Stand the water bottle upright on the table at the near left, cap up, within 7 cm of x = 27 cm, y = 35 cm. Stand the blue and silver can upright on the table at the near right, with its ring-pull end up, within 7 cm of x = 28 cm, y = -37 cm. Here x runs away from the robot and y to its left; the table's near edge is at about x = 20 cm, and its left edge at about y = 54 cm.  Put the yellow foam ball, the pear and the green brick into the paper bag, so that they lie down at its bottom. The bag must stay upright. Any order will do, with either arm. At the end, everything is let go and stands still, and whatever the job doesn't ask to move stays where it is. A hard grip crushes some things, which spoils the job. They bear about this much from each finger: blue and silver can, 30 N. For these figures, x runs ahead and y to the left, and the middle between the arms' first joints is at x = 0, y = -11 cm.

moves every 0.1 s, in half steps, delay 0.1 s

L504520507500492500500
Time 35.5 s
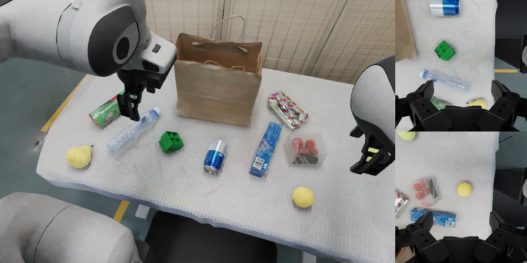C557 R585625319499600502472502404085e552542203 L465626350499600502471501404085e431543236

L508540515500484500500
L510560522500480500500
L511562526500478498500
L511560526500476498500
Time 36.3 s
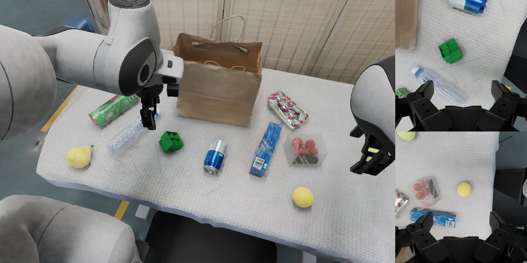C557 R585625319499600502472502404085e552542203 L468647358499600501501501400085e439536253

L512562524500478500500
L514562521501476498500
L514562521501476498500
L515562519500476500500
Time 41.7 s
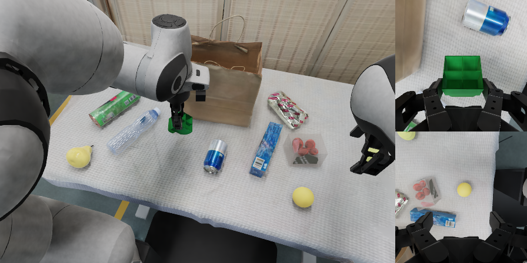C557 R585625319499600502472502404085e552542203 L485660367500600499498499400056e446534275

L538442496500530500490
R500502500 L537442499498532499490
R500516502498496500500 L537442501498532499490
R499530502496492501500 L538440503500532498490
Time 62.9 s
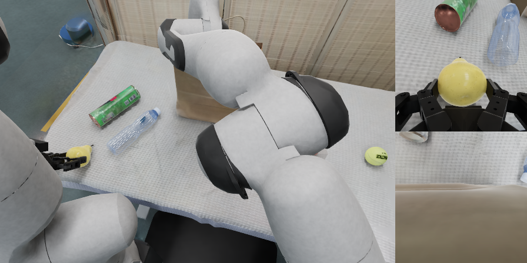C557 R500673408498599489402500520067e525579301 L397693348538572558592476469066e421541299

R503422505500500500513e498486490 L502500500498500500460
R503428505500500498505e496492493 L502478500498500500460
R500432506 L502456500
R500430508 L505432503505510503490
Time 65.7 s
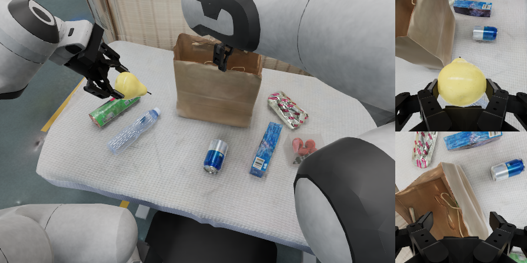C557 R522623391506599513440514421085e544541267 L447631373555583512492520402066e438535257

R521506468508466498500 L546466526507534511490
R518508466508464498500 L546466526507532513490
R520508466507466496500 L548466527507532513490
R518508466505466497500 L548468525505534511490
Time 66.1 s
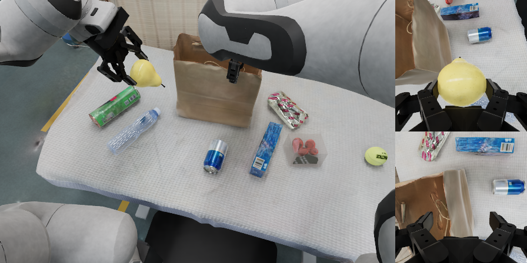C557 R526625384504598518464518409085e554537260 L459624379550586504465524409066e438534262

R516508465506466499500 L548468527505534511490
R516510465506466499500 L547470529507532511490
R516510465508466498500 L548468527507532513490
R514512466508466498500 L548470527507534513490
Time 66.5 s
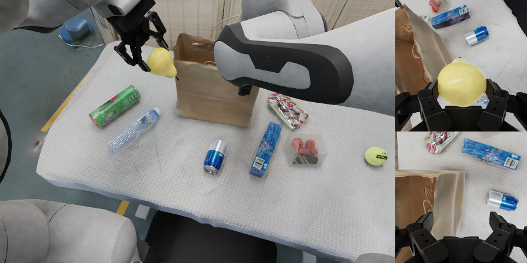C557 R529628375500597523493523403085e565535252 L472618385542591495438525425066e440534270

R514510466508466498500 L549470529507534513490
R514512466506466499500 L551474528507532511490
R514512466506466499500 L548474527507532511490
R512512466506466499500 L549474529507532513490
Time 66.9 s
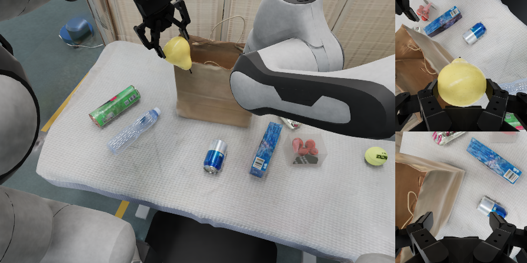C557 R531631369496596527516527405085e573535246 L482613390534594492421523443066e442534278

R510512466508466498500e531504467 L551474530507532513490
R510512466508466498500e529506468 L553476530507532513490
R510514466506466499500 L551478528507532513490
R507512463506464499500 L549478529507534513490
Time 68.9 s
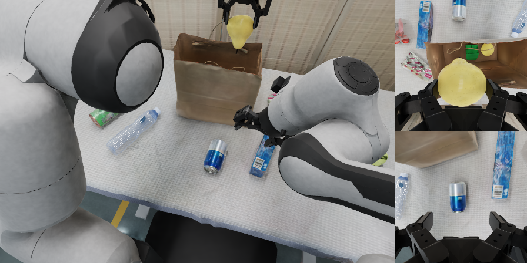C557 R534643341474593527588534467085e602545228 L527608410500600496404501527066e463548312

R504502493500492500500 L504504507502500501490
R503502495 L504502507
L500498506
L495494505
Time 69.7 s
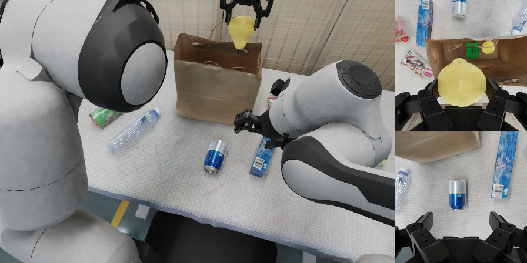C557 R534644339473593527589534471085e603546227 L528609411499600497404500527066e464549313

hold
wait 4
L500522498
L499544496
L499562496
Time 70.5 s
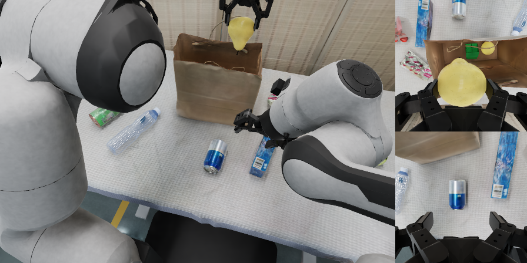C557 R534644340473593526589534471085e604546227 L528610411499600496404500527066e464549312

L499562494
L498560490
L499562490
L500564492
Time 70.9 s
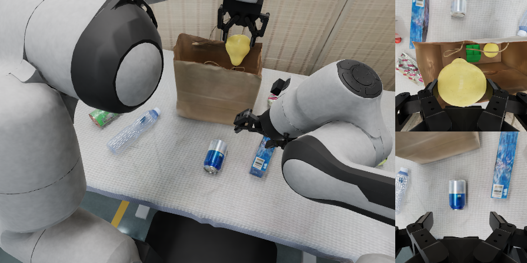C557 R534644340473593526589534471085e604546227 L527623410498600496404500527066e463548311

L498562492
L498560492
L498562492
L500564494
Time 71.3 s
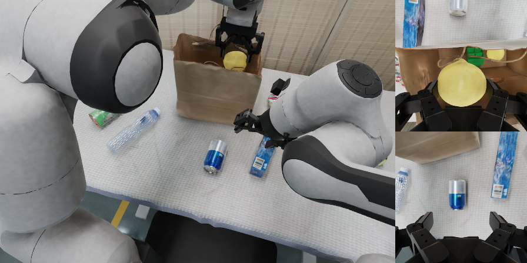C557 R534644340473593526589534471085e604546227 L527638407499600496404500527066e463548312

L500564494
L501564496
L499562494
L499562496
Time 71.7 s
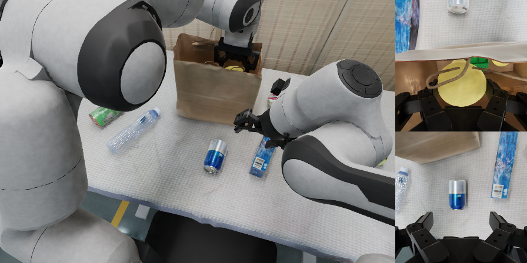C557 R534644340473593526589534471085e604546227 L527650405499600496404500527066e464549313

L499562496
L500558498
L500550500
L500538502
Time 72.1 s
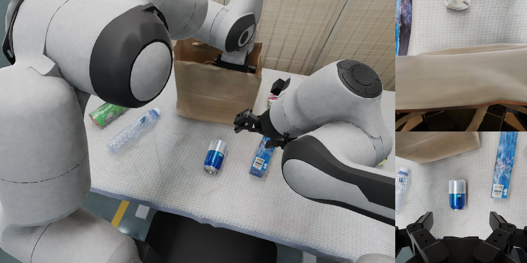C557 R534644340473593526589534471085e604546227 L526664404499600496404500527066e465552316

L500518502
L500516502
L500518502
L500524502
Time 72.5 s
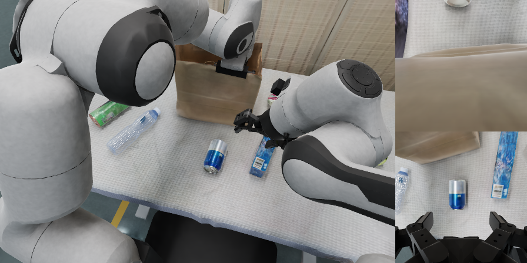C557 R534644340473593526589534471085e604546227 L526669403499600496404500527066e466553318

L499520504
L499514504
L499514502
L500518502
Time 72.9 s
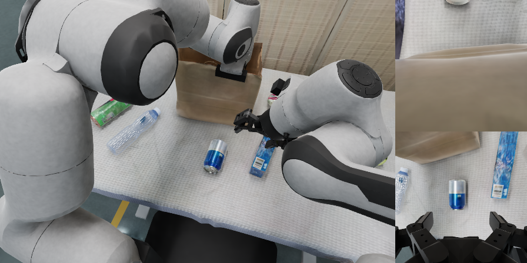C557 R534644340473593526589534471085e604546227 L526673403499600496404500527066e466554319

L501516504
L501506504
L501502504
L500504502
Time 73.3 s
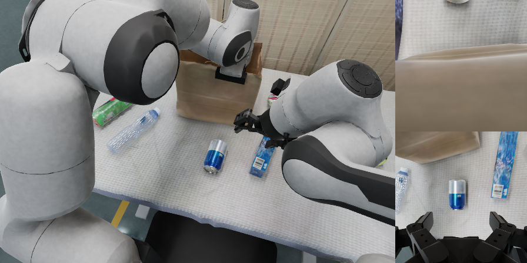C557 R534644340473593526589534471085e604546227 L526674403499600496404500527066e466555320

L499504502
L499504504
L500502502
L500504502
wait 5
R496506499501482498500 L500502500500502500519
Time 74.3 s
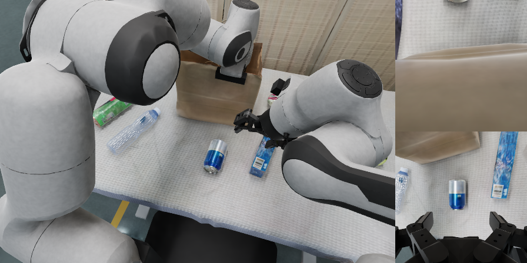C557 R534644340473593526589534471085e604546227 L526675403499600497404500527066e467555320

R490512501502466493500 L500500500500502500519
R488516503502464493500 L500474502500500500519
R489514507502464493500 L500448502500500500512
R491518504502462493500 L500426500
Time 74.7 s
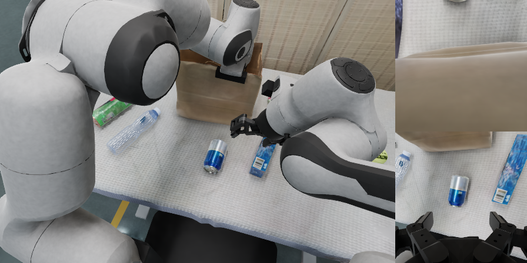C557 R532645339472593523595531490085e606547231 L526674404499600497404500527082e467555319

R491518504502462493500 L500422498
R491516504502464493500 L500428498
R491516504502464493500 L500430498
R491516506502464493500 L501426498
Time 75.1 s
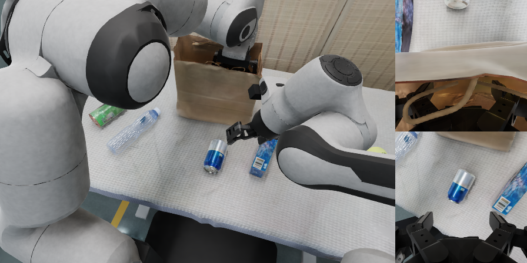C557 R530649340471594515594525521085e608548239 L526658405499600498404499527085e464550314

R489516507504464493500 L501424498
R489516507504464493500 L501428498
R491516504502464493500 L500428498
R493516504502462493500 L499428496
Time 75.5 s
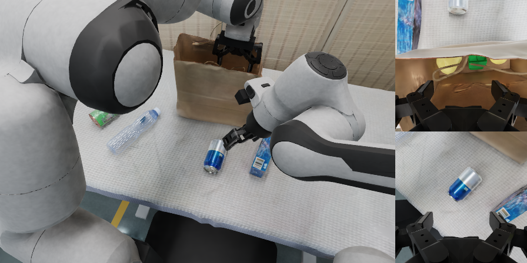C557 R527653340473596510586520547085e608549245 L527643405499600498404499527085e463547311

R491516506504462493500 L497426495
R489516505504464493500 L479438483499504502500
R489516505504464493500 L464448470501508504500
R491514506504464493500 L450466457503508505500
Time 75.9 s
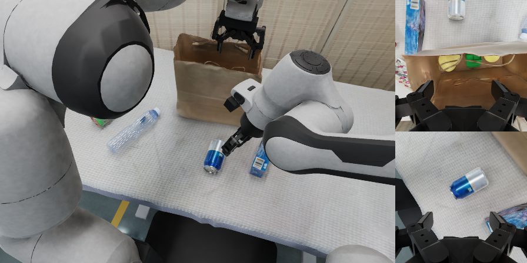C557 R526656340475597506572514568085e608550251 L525631405498600497404499528085e461545308

R491516506503464495500 L446474452503508505500
R491516506503464495500 L446488452503508505500
R491516506505462495500 L446492456503508503500
R489514505504462493500 L445500454503508505500
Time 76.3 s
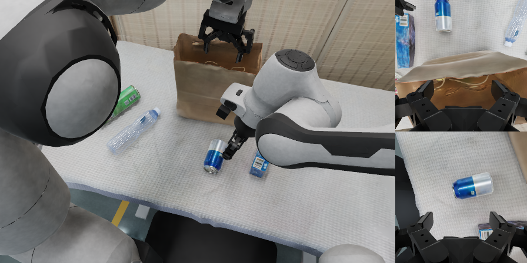C557 R524659341478598502551510586085e608551258 L515625396494600500406494534085e456539296

R491514504505464495500 L445504454505506505500
R489514505505464495500 L447514456505508505500
R491514504505464495500 L446520458503508503500
R491514504504464493500 L444528465503508505500
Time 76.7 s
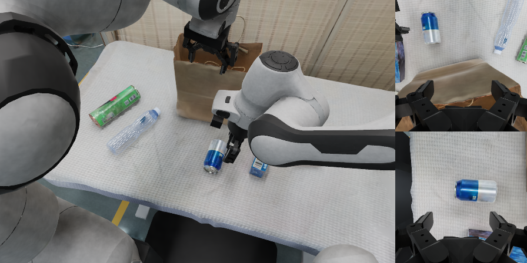C557 R521663342484599500521504598085e606552264 L502628386490599503409489539085e450535284

R489512507505464495500 L447530470505508505500
R489514505505464495500 L448536474505508505500
R491516504507462494500 L447540478503508505500
R491516504507462494500 L447542487503506505500
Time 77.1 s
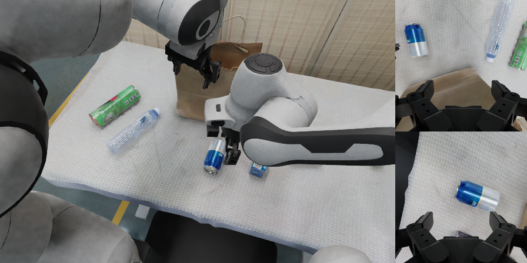C557 R519666342489599500493499600085e605553269 L491635381486599506412485544085e447534277

R489514505505464495500 L450544490503506505500
R491514506505464495500 L451544494505508505500
R489514507506464492500 L451544496505508505500
R491514504506464492500 L451546500503508505500
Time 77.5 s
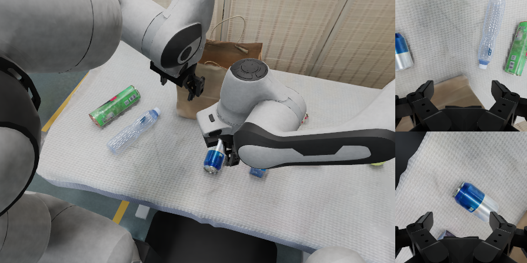C557 R517670343494600502465496594085e603555274 L481645379482598510415480548085e445534275

R489514505506464492500 L451546502503508505500
R492514508507464494500 L452548508503508505500
R491516506505464495500 L454548505503508505500
R491516506505464495500 L454548507503508505500
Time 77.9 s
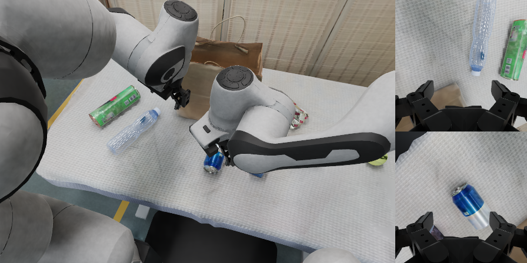C557 R515673344499600505440495580085e600556278 L471656380479597513418476552085e445534278

R491514506506464492500 L455548509505508505500
R491514506506464492500 L455550511505506505500
R491516504506464492500 L456550513505506505500
R495508505503480497500 L475528508
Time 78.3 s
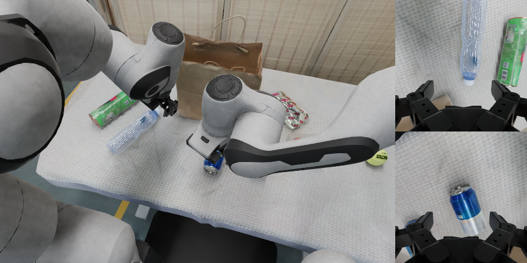C557 R513676344503599510420497560085e599557281 L462667382477596517422471556085e445535285

R497508503504482499500 L481526507502504501500
R497506505503476497500 L481524507501504504500
R496510501503478497500 L473534509501504504500
R494504501501488498500 L484520508
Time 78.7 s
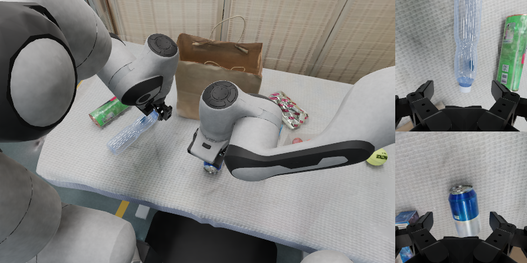C557 R513679345504599513411498546085e598558283 L457674384475595519425469558085e445536290

R497504505502492500500 L492510508502502501500
R497504505501490498500 L493512504
R499506502502488500500 L491518504503500503500
R496504501502490500500 L489516507
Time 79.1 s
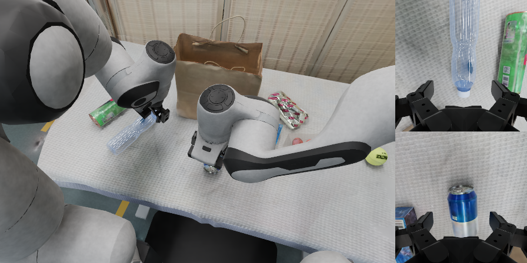C557 R513680345505599514408499539085e597558284 L455678384475595520426468559085e445537295

R499502502502492500500 L491508506502502501500
R499502502502492500500 L493508504
R496502501502492500500 L491510504
R498504500502492500500 L493510504500502502500
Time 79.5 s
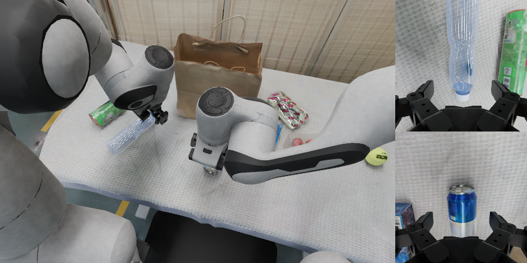C557 R512681345505599516406500534085e597559285 L454680385474594521427467559085e445538298

L495504505
hold
L499496502
hold
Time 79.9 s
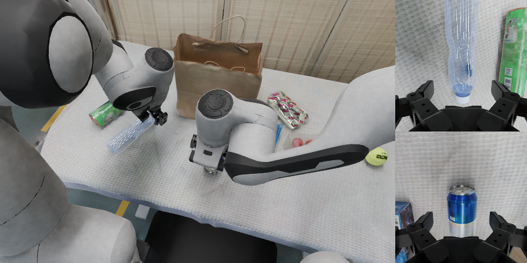C557 R512681345505598517405500531085e597559285 L453682386474594521428466560085e445539300

hold
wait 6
R501518504
R502536510
R501548512
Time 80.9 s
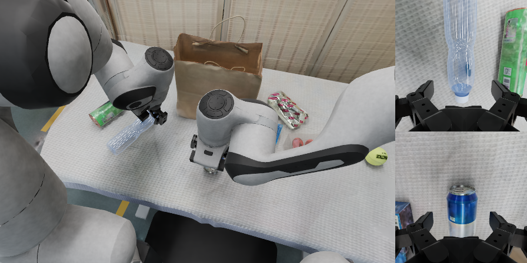C557 R512682345505598517405500530085e597559285 L453681386474594521428466560085e445539299

R497544511
R498536509
R498520507
R500518506
